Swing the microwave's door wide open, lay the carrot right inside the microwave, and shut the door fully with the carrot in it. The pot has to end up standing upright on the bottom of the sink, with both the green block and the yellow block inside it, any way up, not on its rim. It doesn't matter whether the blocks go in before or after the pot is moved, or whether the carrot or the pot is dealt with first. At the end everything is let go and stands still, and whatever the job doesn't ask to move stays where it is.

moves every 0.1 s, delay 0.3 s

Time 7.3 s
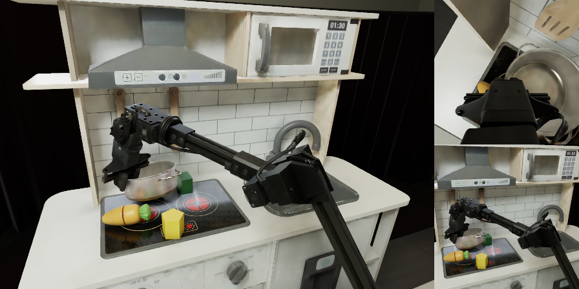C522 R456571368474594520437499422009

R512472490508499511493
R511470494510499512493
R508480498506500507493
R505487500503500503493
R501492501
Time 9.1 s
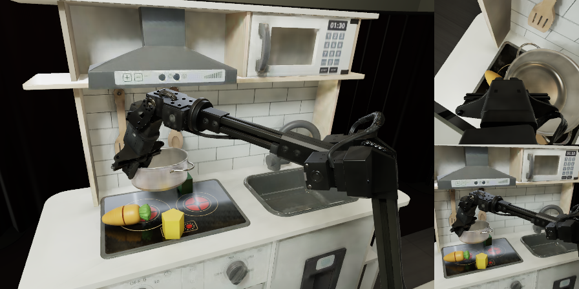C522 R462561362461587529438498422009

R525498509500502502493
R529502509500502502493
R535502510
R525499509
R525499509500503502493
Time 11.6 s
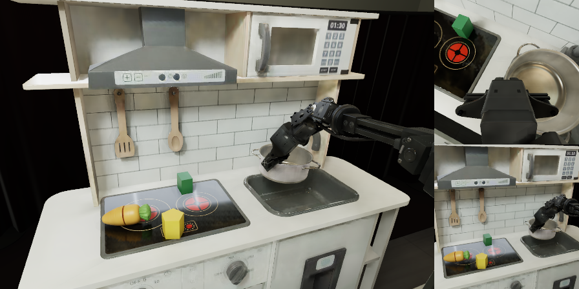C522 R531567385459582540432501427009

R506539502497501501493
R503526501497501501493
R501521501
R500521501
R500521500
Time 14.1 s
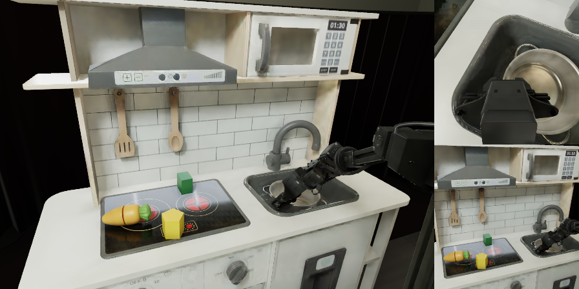C522 R538592388459581541430500429024

R500478500
R500457500
R494448501500500499521
R487441504502502498521
R475461501500503497512
R464477501499504496500
R462487499497503496500
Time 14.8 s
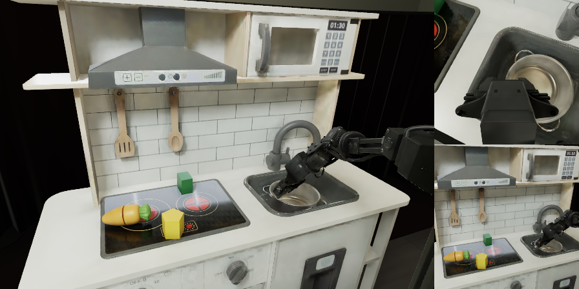C522 R538578387461584538426495433043

R461492500497502496500
R460496500497504496500
R460500499496504496500
R460499499496503496500
R460499500495504495500
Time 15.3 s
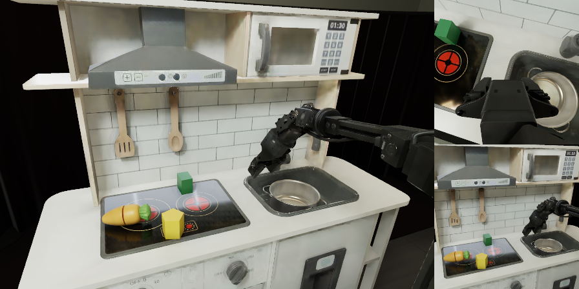C522 R522571388469587538419496442045

R461500500495504495500
R461501500496504496500
R462501500496505496500
R464501500496504496500
R475500499498502497500
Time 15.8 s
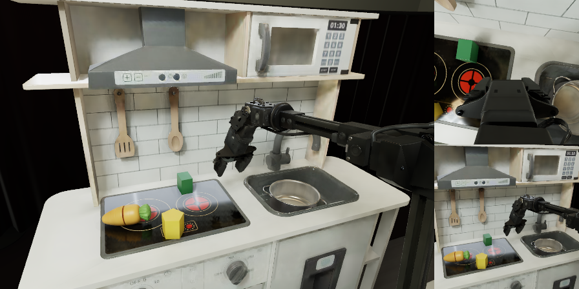C522 R504571388478592531413496451045

R480500500499502497500
R482499500499503497500
R482499500499502498500
R484500499499502498500
R487499500
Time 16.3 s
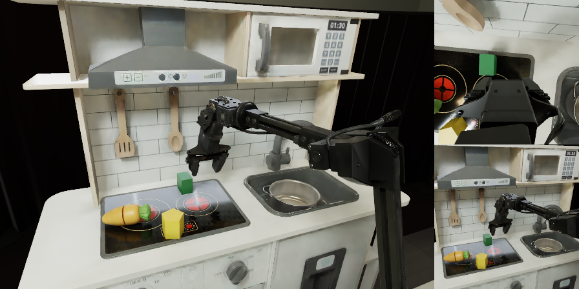C522 R492571388484595527410497456045

R489498500500501499500
R490498499499501499500
R491498499500502499500
R491499500500502498500
R491498499
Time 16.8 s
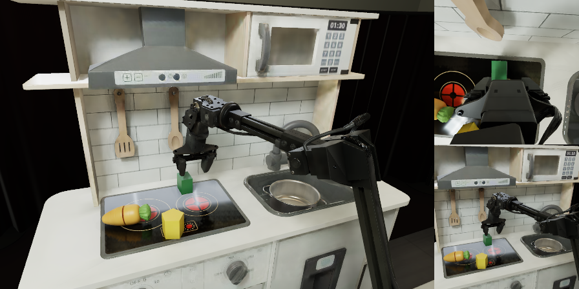C522 R487572388486596525409497458045

R494499500
R497498500
R498497499
R499496500
R499496500
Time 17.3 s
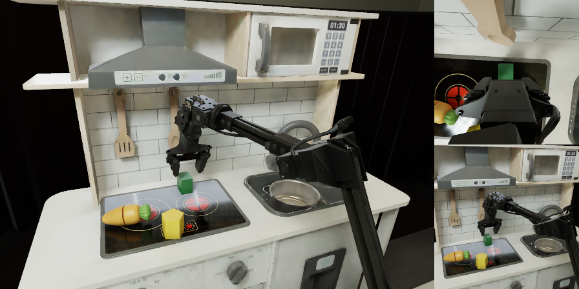C522 R484572388487596524409498459045

R498497499
R499498499
R500498500
hold
hold
hold
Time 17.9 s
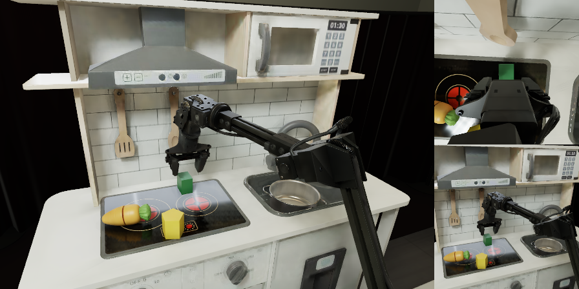C522 R483572388488596524408498460045

hold
R498509503
R496519505
R496526506
R496527507
R498520503
R501511501499501499467
R501505501499501500467
R501504500499500500480
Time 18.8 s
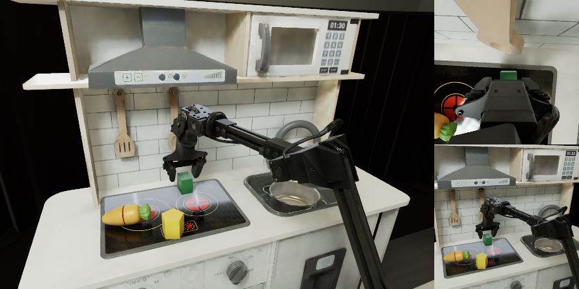C522 R481579391487596525408498460045

R501503500500500500487
R501503500499500500487
R501503500499500500487
R504485494
R508467487
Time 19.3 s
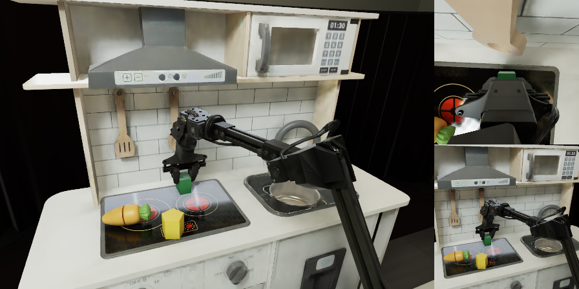C522 R481579391487596526408498460026

R506475490
R502483497
R500492499
R500495500
R500495500
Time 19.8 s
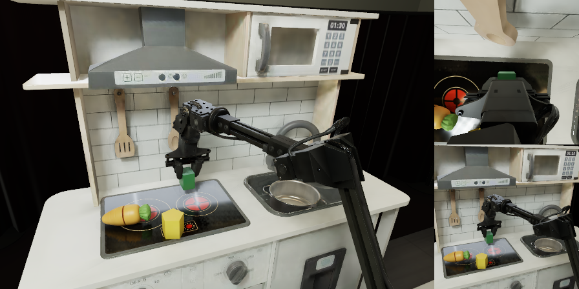C522 R483574389489596524408499461026

R500495499
R500496499
R499496500
hold
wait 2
R515500504500501500490
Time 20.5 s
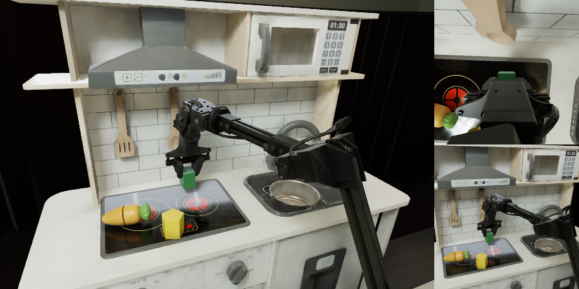C522 R484574388489596524408499461026

R529501507500503500490
R534498507501503500490
R539499512500505501490
R539499511500505501490
R538499510500504501490
R537499510501504501490
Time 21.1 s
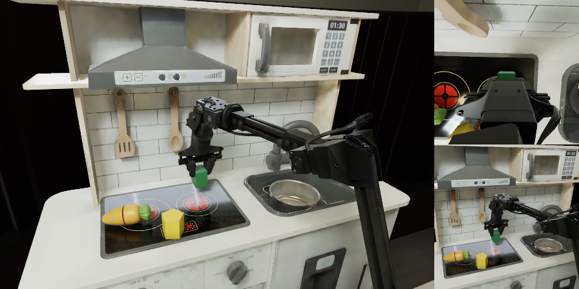C522 R494573390490596524407500464026

R537499510501504501490
R537500510500504501490
R538500511500504501490
R538501510500505501490
R537501510501505501490
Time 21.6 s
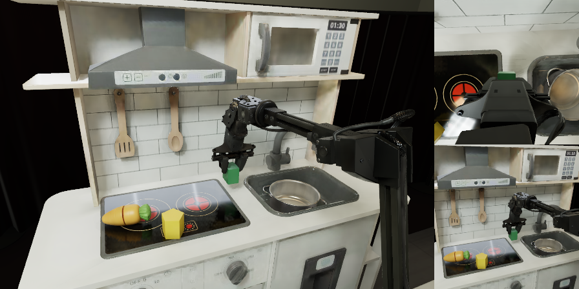C522 R510573394491596525405500468026

R537501510501504501490
R538501509500504501490
R539501510500505500490
R539504510500505500490
R538506509500505501490
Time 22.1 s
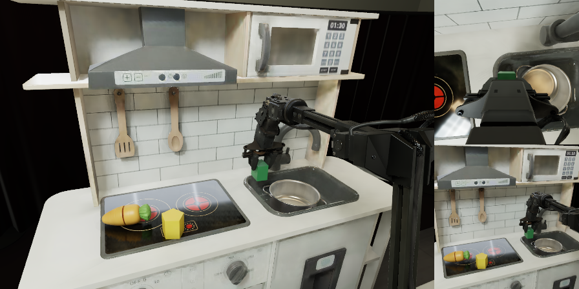C522 R530573399493596526403499474026

R535508509500504501490
R525521507500503501490
R514533504
R508539501
R504526500
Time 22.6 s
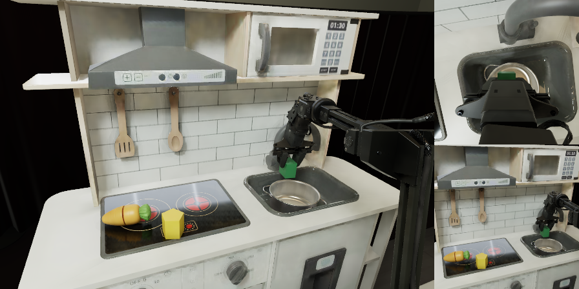C522 R546574403494595530402500481026

R503521500
R502521501
R501522500
R501521500
R501517500
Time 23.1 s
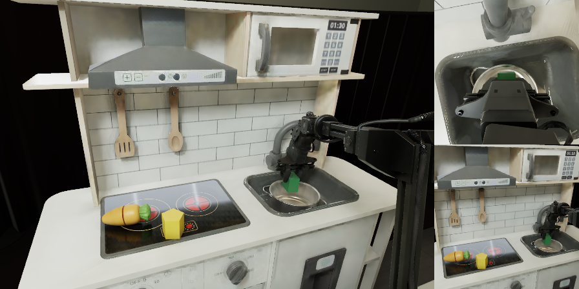C522 R548586404494596529402500481026

R502514500
R501513499
R501513500
R502513500
R501511500
